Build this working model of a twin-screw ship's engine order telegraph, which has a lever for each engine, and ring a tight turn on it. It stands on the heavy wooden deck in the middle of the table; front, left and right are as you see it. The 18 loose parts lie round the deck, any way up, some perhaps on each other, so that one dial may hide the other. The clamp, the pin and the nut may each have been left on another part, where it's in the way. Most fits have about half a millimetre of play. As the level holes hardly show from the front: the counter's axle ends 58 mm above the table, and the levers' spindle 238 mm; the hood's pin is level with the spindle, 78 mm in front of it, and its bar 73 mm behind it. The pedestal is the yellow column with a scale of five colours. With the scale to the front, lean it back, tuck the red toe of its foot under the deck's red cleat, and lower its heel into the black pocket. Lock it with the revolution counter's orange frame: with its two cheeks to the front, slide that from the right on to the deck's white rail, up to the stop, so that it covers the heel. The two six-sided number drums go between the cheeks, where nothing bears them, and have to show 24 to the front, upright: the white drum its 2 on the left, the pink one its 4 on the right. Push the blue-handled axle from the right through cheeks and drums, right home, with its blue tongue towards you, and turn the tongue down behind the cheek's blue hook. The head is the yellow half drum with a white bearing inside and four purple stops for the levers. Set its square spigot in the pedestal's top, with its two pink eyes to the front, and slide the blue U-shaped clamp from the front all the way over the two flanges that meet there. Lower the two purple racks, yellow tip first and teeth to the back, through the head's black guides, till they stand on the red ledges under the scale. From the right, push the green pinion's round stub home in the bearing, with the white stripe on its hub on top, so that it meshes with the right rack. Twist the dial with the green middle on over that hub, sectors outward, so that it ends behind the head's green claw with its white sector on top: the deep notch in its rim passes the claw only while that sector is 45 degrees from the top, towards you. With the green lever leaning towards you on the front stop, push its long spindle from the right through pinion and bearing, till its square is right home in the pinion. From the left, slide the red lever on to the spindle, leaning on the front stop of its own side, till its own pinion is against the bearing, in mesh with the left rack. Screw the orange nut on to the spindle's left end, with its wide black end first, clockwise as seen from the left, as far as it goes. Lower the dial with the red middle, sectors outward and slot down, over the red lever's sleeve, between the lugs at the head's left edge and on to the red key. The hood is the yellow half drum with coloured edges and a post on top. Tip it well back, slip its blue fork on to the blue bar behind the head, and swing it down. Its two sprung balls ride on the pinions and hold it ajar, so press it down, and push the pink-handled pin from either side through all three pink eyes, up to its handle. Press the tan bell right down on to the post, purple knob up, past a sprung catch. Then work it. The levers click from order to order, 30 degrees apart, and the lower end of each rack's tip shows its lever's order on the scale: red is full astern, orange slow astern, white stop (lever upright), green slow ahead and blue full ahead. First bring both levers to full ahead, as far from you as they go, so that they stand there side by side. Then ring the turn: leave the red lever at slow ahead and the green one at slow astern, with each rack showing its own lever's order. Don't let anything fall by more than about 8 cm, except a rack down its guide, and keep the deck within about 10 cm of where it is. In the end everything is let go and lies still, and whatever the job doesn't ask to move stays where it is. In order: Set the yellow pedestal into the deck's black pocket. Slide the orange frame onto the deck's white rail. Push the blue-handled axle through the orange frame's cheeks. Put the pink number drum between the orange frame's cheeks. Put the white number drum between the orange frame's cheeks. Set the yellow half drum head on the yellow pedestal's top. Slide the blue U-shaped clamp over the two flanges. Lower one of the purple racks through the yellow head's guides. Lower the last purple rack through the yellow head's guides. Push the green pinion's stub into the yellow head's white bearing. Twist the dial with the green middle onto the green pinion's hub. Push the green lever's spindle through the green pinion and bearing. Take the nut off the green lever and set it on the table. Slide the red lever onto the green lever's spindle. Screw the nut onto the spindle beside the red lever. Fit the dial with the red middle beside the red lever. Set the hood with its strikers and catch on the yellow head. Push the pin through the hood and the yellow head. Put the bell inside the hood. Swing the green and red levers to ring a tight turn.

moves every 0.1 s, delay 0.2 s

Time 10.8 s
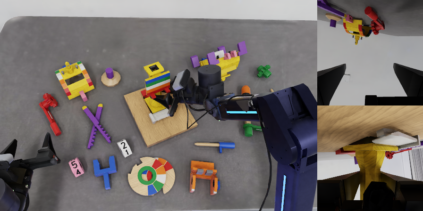C560 R497661356409532527468487406033 L421646312491523597403520486087

R500508501509503498490
R500508501506502497490
R500508501505502496490
R500508501504502496490
